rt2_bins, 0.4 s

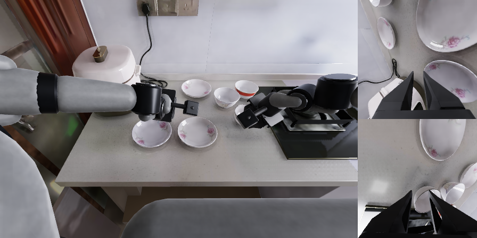R 447 -179 95, 29 23 -93, 79 48 37, 36. L 500 100 102, 60 -11 -80, -78 16 -61, 22. Base. Camera 64 62 499, 70 0 -71, 0 -100 0

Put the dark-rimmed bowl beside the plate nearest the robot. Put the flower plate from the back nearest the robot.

0 136 105 134 117 142 103 151 157 112 128 129 129 130 188 128 128 128
